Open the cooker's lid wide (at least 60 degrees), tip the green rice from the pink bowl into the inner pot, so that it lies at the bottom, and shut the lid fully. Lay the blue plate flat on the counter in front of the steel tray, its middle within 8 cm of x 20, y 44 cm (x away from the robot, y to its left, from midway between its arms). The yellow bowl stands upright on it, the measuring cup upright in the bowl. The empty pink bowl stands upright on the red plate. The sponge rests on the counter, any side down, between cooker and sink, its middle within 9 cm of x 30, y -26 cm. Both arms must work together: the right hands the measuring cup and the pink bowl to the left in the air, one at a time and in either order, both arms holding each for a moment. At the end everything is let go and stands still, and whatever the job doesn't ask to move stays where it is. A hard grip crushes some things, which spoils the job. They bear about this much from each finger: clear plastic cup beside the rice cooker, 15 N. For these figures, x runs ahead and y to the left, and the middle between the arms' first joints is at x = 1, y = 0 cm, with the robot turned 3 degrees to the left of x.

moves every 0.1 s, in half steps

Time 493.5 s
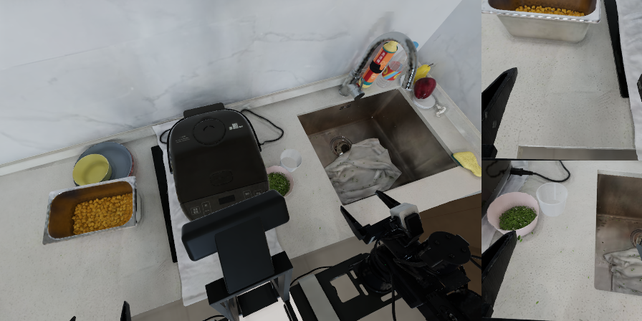C566 R576641287465538586592497539102 L424643227471538588595501531101

R498500506495502502491 L503486510496506499479
R496500511490502504491 L503472520493510495479
R487504527477506508484 L509446549486522492468
R478508539466506510488 L516428573480532492478
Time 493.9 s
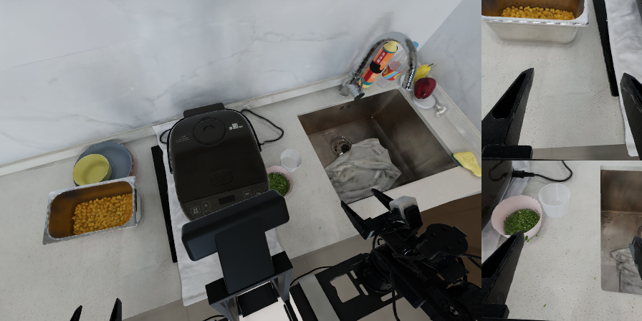C566 R575641289465540584593503537089 L425639230479544587597499524072

R472522549458510507482 L527428599477538493471
R458536552453508505488 L527444595479534494481
R475534535467508497493 L513466570483516500490
R447544526468496498489 L551472578486528499484
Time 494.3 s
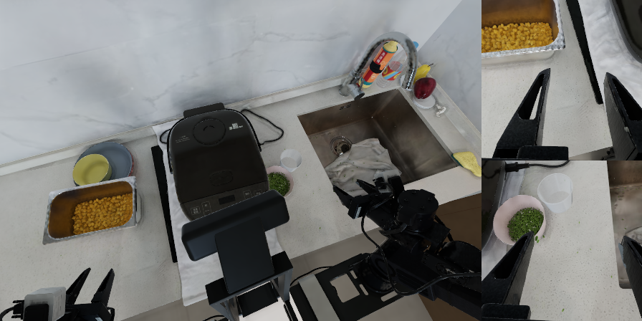C566 R570643298469556576595516527072 L427628247496556583600499506043

R443552535466504499490 L583468600486540499485
R432570535463506496485 L603478610482542502481
R436582531462508491490 L598488599483536504488
R433592516466504489486 L604498589483534506488
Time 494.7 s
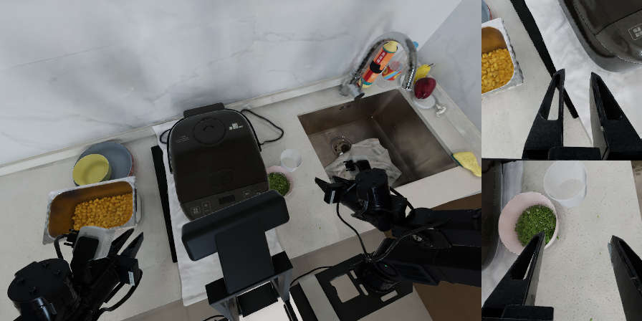C566 R558653305472570566596523515052 L447624267517566573598499478017

R436594509471506486491 L601504586484530509494
R441596496475504486491 L600510583481528510493
R444594489479502487495 L598512584479526509495
R460574486486502488500 L595512585479524509494
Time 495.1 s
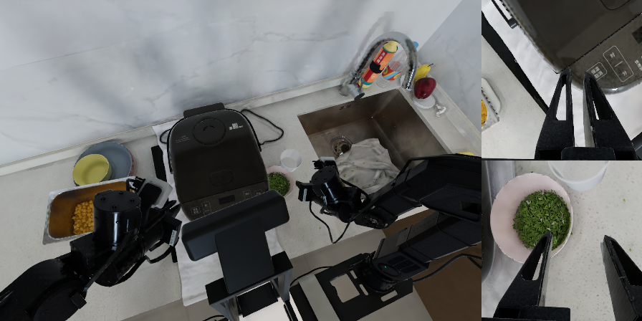C566 R548668306479579557598520507041 L465626283525576560592501460007

R473556487489500489500 L595512585479524509500
R484530491493498495500 L592510582481524510494
R493514497 L588510581482522508500
R498504499 L566506561487516506500
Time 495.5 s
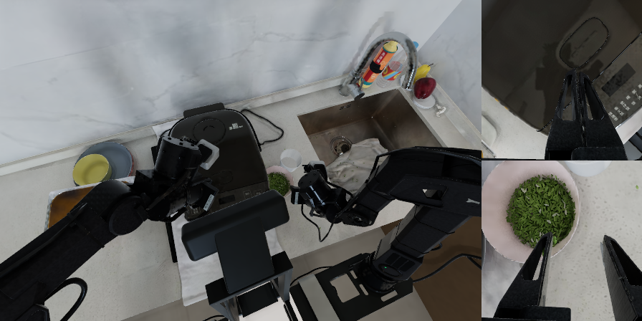C566 R546673305482582555598517507041 L482629297527585544584501446000

L547502545492512503500
L523496524497506501500
L509494510
L499494502
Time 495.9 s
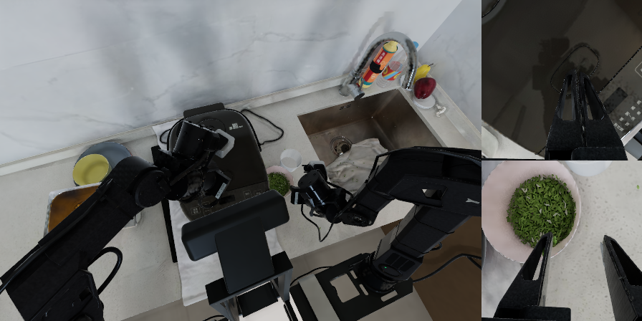C566 R545673305482582555598517507041 L487630301528587541582500443000

L499496502
L497496501
L497496501
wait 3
R499506504 L501506498
R496514509 L501516496
R496530520501500498493 L502534494
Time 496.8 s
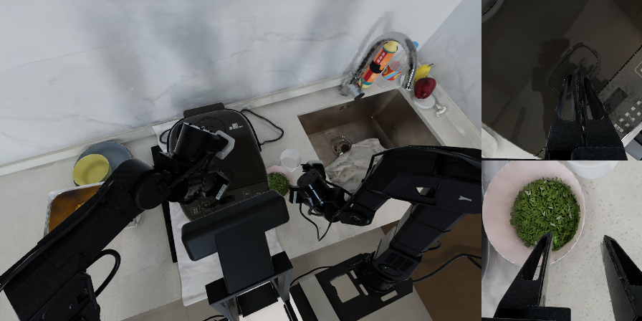C566 R544674306480581555598519507039 L487631300528587541582500443000

R495542528499502497493 L503548493
R499552530498502495495 L499554493
R499554530 L498554495
R499544523 L497548497
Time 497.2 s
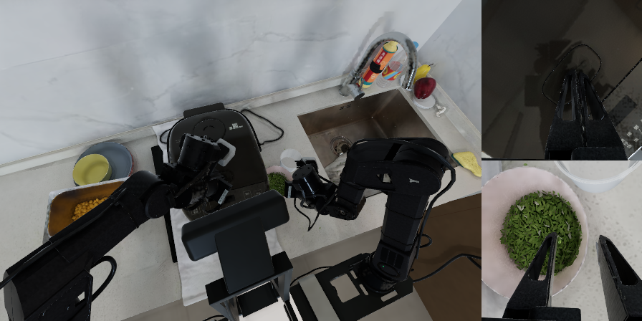C566 R542681312481581555598518507034 L488638301530585544582500443000

R500536515 L497552497
R501520507 L495558491492502503500
R503508503 L494560489489502506500
R501502503500500500467 L493542486488500508500
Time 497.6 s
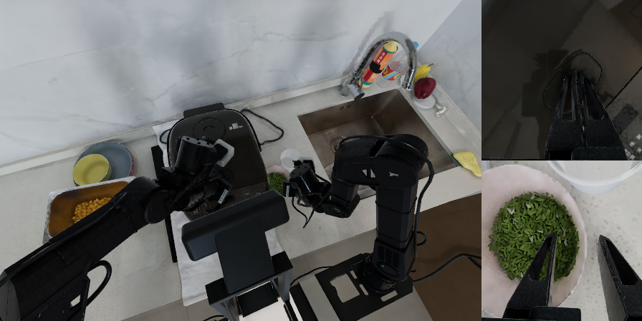C566 R542685313482582555598517507027 L489638302533582547582499443000

R501500503500500500467 L491528486486500509500
R501500503500502500481 L491500479490500509500
L491472475496498505500
R505496498 L493460465511496494500
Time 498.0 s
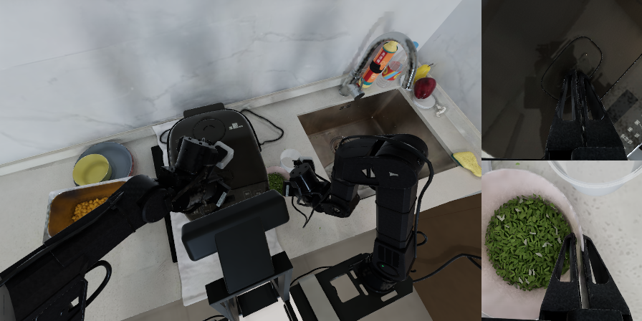C566 R542685313481582555598518507004 L487636299530584545582500443000

R509494495 L494456457523492485500
R519486490 L486468443528490483500
R527480485 L487484435528490483500
R534464485 L488492433526490483500
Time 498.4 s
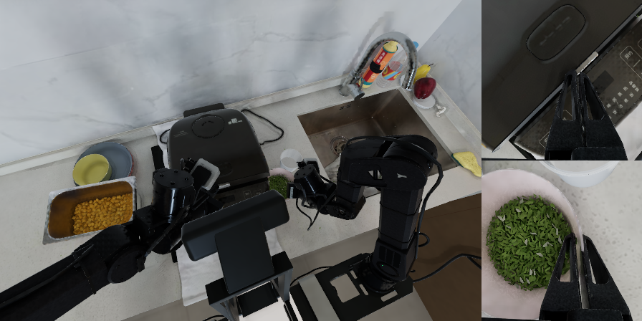C566 R546683311483583553598516506004 L485628290536568564587501450000

R536452486 L490492434526492483500
R535434493 L491492451520494487500
R533420498505500504497 L493494465514494491500
R527406509506502507497 L498498484506496496500
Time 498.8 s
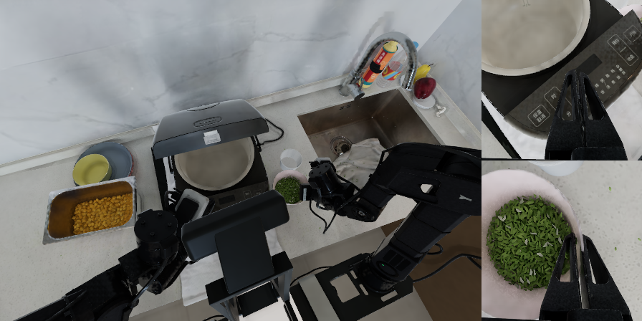C566 R554675307485585550599513507004 L483627282538557573589500454000

R519396518510504508497 L502504490
R512412520510502508497
R505432515509502510497
R503462508506502507497
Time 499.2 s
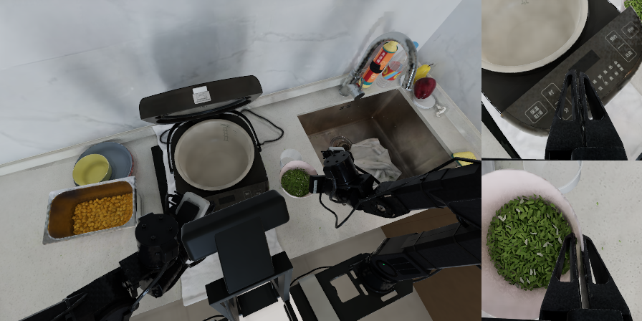C566 R556662309483583553598516507004 L483627281538557573589500454000

R500480504505502504497
R499492504
R499494504
R499496502
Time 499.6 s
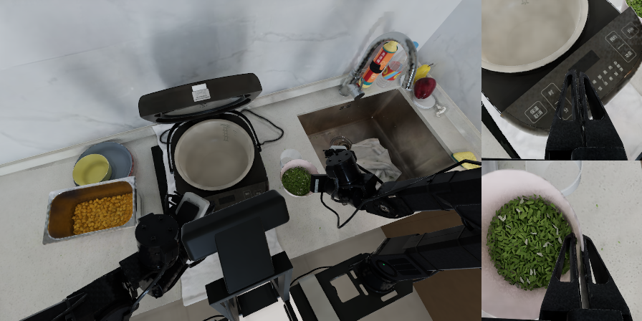C566 R556661310482583553598517507004 L483627281538557573589500454000

R499496502
R499496502
hold
hold
